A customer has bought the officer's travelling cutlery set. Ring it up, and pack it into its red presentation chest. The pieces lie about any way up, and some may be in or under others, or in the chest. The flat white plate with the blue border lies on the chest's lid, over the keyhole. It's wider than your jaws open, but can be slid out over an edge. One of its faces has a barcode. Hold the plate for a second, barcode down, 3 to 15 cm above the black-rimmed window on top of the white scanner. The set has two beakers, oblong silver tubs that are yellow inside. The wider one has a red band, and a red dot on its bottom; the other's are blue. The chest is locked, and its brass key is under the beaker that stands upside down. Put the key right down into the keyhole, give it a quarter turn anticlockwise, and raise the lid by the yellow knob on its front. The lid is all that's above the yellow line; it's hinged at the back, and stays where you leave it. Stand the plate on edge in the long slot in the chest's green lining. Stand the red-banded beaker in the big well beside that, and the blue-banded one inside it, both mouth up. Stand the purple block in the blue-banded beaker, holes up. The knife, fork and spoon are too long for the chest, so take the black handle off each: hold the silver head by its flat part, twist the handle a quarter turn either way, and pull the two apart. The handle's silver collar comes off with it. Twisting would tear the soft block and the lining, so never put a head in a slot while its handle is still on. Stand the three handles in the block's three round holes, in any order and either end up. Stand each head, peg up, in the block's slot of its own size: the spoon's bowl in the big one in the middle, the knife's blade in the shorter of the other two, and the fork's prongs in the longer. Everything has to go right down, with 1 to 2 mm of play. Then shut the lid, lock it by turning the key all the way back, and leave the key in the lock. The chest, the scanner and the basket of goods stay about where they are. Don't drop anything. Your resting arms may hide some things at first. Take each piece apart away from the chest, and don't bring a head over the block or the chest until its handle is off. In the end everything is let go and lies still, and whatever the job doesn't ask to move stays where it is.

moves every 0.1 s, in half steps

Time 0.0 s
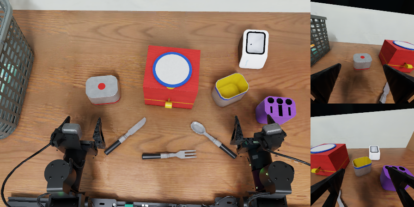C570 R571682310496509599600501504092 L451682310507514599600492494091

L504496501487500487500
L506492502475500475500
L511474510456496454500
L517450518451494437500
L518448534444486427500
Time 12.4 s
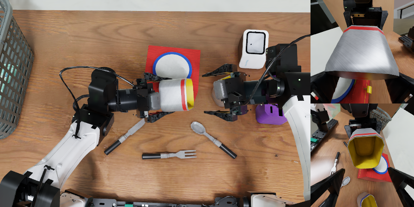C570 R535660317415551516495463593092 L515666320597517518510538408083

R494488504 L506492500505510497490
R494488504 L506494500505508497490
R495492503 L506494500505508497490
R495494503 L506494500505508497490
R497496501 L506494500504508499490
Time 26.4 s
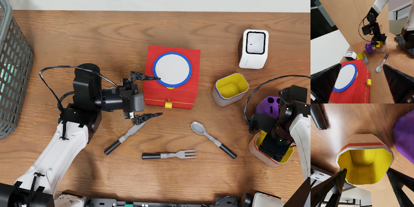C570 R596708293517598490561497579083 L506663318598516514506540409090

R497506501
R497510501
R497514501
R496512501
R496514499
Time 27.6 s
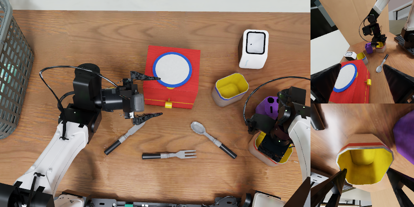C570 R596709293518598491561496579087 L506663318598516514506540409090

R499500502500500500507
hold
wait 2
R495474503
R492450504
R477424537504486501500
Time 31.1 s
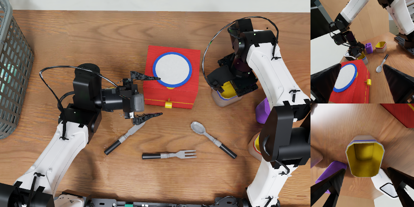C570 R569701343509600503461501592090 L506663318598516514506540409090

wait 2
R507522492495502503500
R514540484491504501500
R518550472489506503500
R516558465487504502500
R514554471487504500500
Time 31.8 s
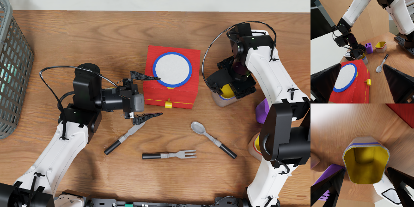C570 R569706343508600503461500592090 L506663318598516514506540409090

R512544477490504499500
R505520491496502499500
R499498504503500499500
R499494504
R503494503
R503494503
R504496501
R504496501
R504496501
R504496501
R504496501
R504496501
R504496501
R502496501
R504496501
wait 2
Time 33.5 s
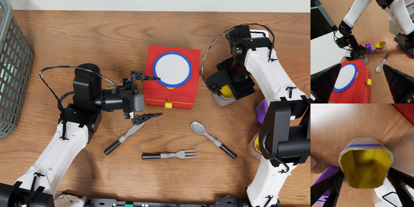C570 R569708344508600503461500592090 L506663318598516514506540409090

hold
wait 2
R502498501500500500460
R500498500500500500460
R501498498500500500460
R501498498500500500460
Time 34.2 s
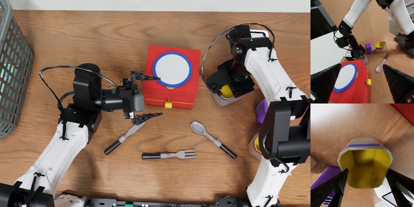C570 R569708344508600503461500592077 L506663318598516514506540409090

R501498498500500500460
R501474498 L522516492495500503500
R501450498 L546530484490500505500
R507418492502506501490 L579554472484500511500
R511400487506512500490 L604574467473498516500
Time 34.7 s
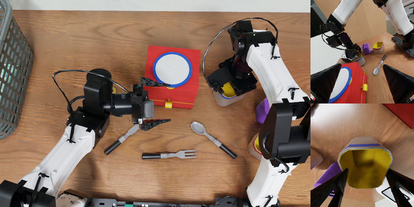C570 R569702342508600500461503592077 L515667313598518509501539408090

R522380465508526501490 L616590469468494519500
R534358450512540502490 L618600474465488522500
R551366424516560501490 L618602474465486524500
R557386405519574500490 L618600476466486525500
R561420381515584499490 L619592479469486523500
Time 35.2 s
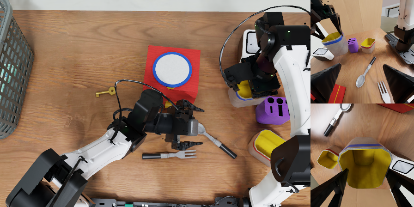C570 R577679329508600503490498599077 L539686302594533500493519402090

R563448363506590500490 L626578483473486518500
R568474360502592501490 L623564486476486515500
R570486359499594502490 L617562484476486515500
R566516372495582503490 L594550491481486513500
R558538389492570504490 L578538494486488510500
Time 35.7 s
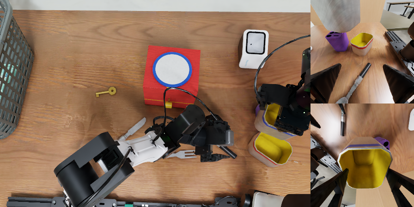C570 R591674302508600499546497589077 L560700295590543495493504400090

R539560416490550505490 L549520504492490506500
R524566441490534505490 L532510506495492503500
R506566462492518504490 L520506509497492501500
R498562470494510504490 L519506506497494501500
R496534482499506502490 L519504506
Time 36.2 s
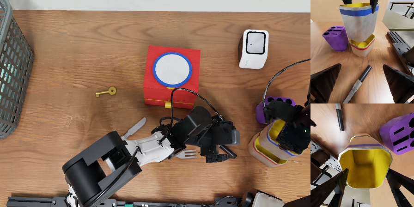C570 R596686294506600492560503580077 L563702295589545497495501400090

R497508491503506499490 L518504504
R497498495504506499490 L518504504
R498500493 L518506504
R498500493 L518506504
R498500493 L518506504
R498500493 L518506504
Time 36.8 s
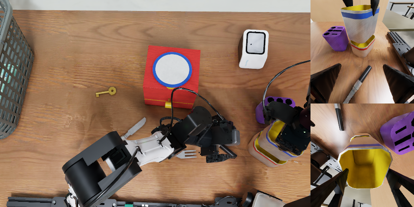C570 R596686293506600493561502579077 L563702295589545497496501400090

R498500493 L518506504
R498500493 L514504503
R497502495 L508502501
R496504494 L504498501
R497506495 L504498501
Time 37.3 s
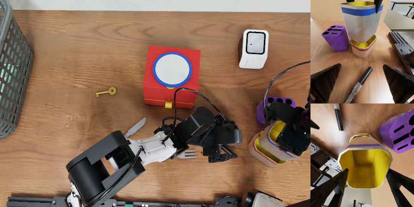C570 R596686293507600494562500578077 L565702296589545498497501400090

R497506497 L504498501
R497506497 L504498501
R497506497
R495506496
R495506496
R497506497
R497504497
R497504497
R497504497
R497504497
R497504497
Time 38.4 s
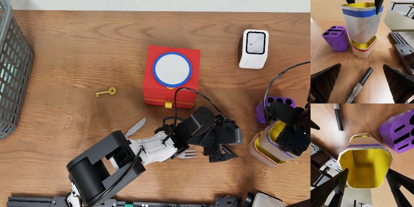C570 R596686293506600494562501578077 L565702296589545498497501400090

R497504497
R497502497
R498502499
hold
hold
R499504497502498501490
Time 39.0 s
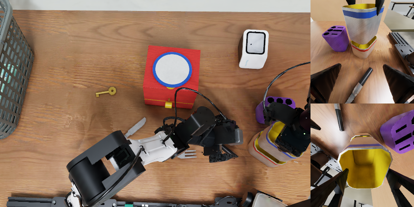C570 R596687293506600494562501578077 L565702296589545498497501400090

R498506493
R498508493
R497510497
R497514501
R498514499500496500490
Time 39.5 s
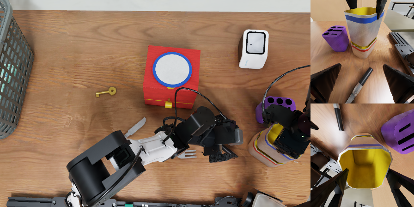C570 R596689292506600495563501578077 L565702296589545498497501400090

R498514499
R498514499
R498514499
R498514499
R500514500
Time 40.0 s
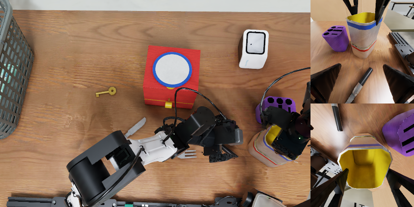C570 R596692292506600495563500578077 L565702296589545498497501400090

R499514502
R499514502
R498516499
R498516499
R498518499
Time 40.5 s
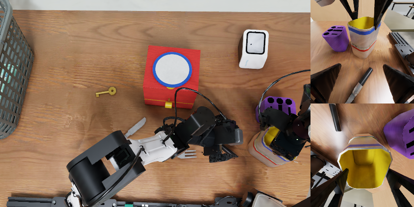C570 R596695292506600495563500578077 L565702296589545498497501400090

R497514501
R498516499497496501490
R497516501496496501490
R496518501496494501490
R498516499496496501490
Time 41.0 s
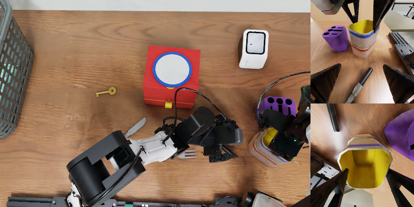C570 R596698292506600496563500578077 L565702296589545498497501400090

R498518499496496501490
R498520499496496501490
R498520499496496501490
R496520499495496503490
R496522499493496502490
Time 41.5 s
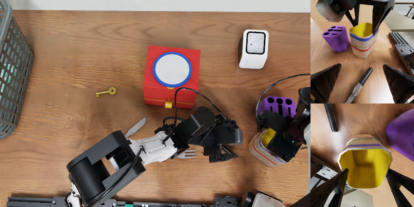C570 R596700292506600496563499578077 L565702296589545498497501400090

R496522499493496502490
R498522499496496501490
R499522497
R499520497496496501490
R499520497495496503490
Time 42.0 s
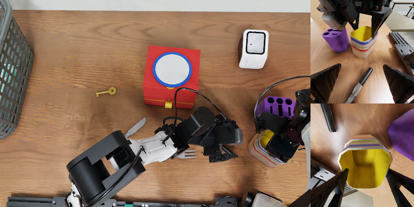C570 R596703292506600496563499578077 L565702296589545498497501400090

R499522497495496503490
R499522497493496502490
R497522497493496502490
R496522499496496501490
R497520497496496501490
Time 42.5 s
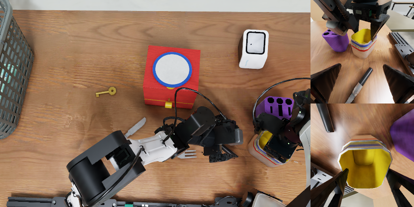C570 R596706292506600496563499578077 L565702296589545498497501400090

R499522497496496501490
R499522497495496503490
R497522495493496502490
R500500500500500500490
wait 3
R499502502500500500515
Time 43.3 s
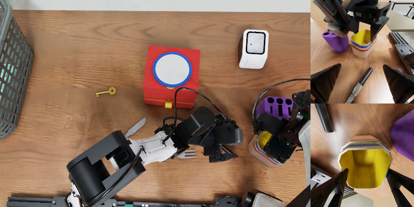C570 R596707292506600496563499578077 L565702296589545498497501400090

R499500502500500500515
R500500500500500500513
hold
hold
hold
R498474499
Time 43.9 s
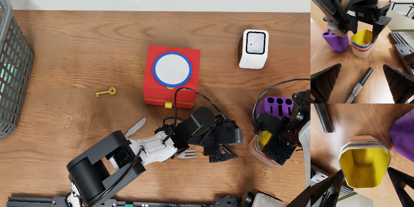C570 R596707292506600496563499578090 L565702296589545498497501400090

R498444499
R506408525502490501500
R516386558509482499500
R525428603508458503500
R529480634502438507500
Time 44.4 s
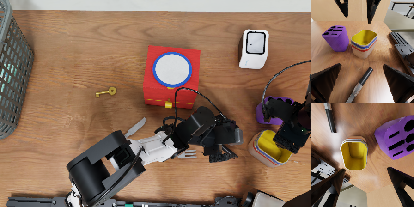C570 R599691301506600498556498583090 L565702296589545498497501400090

R527526633497424509500
R524538630499418510500
R518532605502426507500
R511528586504436506500
R502516551503456505500
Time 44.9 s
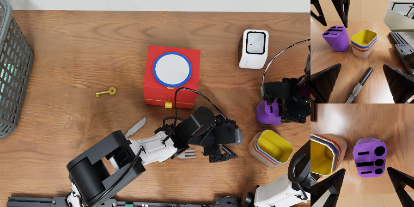C570 R604699321501600498519502598090 L565702296589545498497501400090

R497506533501472503500
R495500521501482503500
R496500520502488501500
R497502516500492500500
R497502516500492500500
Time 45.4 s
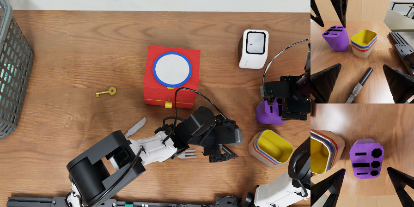C570 R604699322501600499512501599090 L565702296589545498497501400090

R497502516500494500500
R497502516500494500500
R497502516500494500500
R497502516499494502500
R497502516500494500500
R498502512
R497502508
R497502508
R497502508
R499502508
R499502508
R499502508
R499502508
R499502508
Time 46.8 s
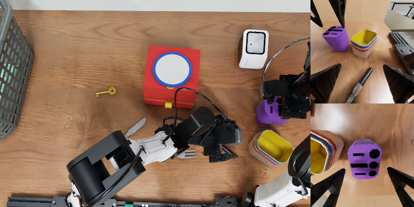C570 R604699323501600499511501599090 L565702296589545498497501400090

R498502506
R499500504
hold
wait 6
R502510482497502503500
R504520463496504505500
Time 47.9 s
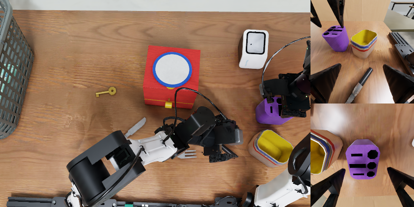C570 R604699324500600499509501600090 L565702296589545498497501400090

R502532463496504505500
R499538464496504505500
R498534476
R497534478497504503500
R497532478497504503500
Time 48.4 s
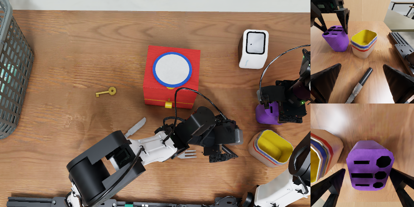C570 R604706322499600498510502600090 L565702296589545498497501400090

R499510496499502502500
R501494509504500499500
R501492509
R504492508
R501496503
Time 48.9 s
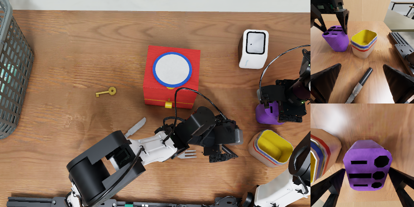C570 R604706323500600499509501600090 L565702296589545498497501400090

hold
hold
hold
R502498501502502501460
R500498500502502501460
R501498498500502500460
